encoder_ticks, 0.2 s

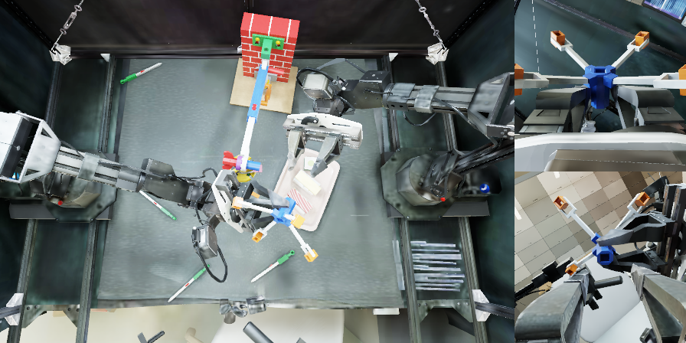R joints -30 1 36 106 100 -97, -32 -99 342, -82 49 31, 31 82 -47, 35. L joints -10 11 27 4 -66 65, -104 -65 351, -23 -87 44, -47 -30 -83, 20. Camera -165 -10 877, 23 -1 -97, -1 -100 1
1703,2060,2459,3248,3182,944,35,1930,2174,2360,2092,1295,2784,20

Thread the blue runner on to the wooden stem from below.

1706,2065,2466,3229,3173,941,36,1915,2188,2414,2099,1253,2732,0
